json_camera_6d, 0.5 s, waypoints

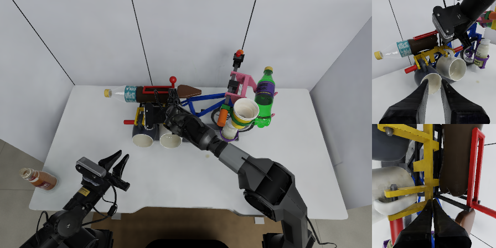R -48 -53 739, -13 -20 97, -2 -98 -20, 0. L -192 98 638, 44 -64 63, 88 46 -15, 19. Camera 850, -1 -49 -87
{"right": {"position": [-0.048, -0.053, 0.739], "rotation": [-0.991, 0.048, -0.122, -0.023, -0.979, -0.204], "gripper": 0.000}, "left": {"position": [-0.192, 0.098, 0.638], "rotation": [0.196, -0.622, -0.758, 0.877, 0.457, -0.148], "gripper": 0.019}}

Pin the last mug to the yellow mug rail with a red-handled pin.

{"right": {"position": [-0.048, -0.054, 0.738], "rotation": [-0.991, 0.044, -0.125, -0.016, -0.977, -0.211], "gripper": 0.000}, "left": {"position": [-0.216, 0.109, 0.586], "rotation": [0.083, -0.779, -0.621, 0.904, 0.321, -0.282], "gripper": 0.019}}
